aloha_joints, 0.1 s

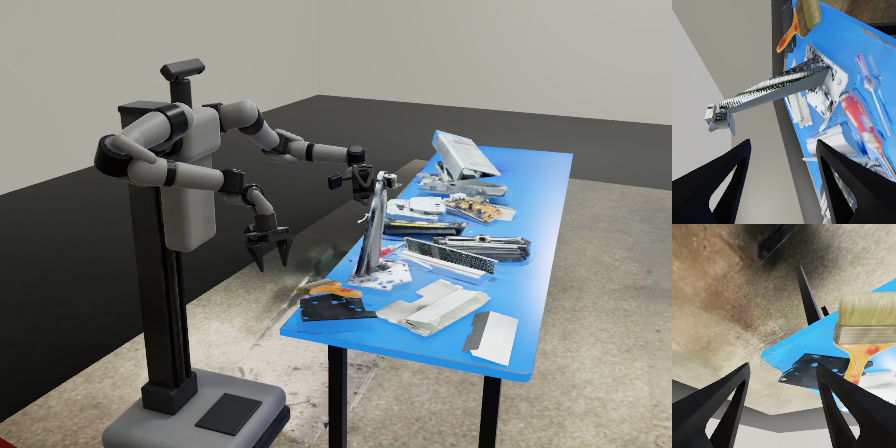R joints -35 83 -48 -140 -46 -1 -73, 423 -229 111, 24 -18 -95, 60 80 1, 63. L joints -8 55 2 -95 -49 -67 -1, 522 226 180, 44 -86 -25, -4 26 -96, 63. Torso joints 589. Base. Camera 1174 -1719 830, -34 88 -34, 93 36 0
[-0.141, 0.964, 0.040, -1.658, -0.855, -1.168, -0.016, 0.70, -0.604, 1.443, -0.839, -2.435, -0.798, -0.025, -1.271, 0.70, 0.589, 0.000, 0.000, 0.000]

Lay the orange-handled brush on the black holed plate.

[-0.141, 0.964, 0.040, -1.658, -0.855, -1.168, -0.016, 0.70, -0.604, 1.443, -0.839, -2.434, -0.798, -0.025, -1.271, 0.70, 0.589, 0.009, 0.004, 0.000]
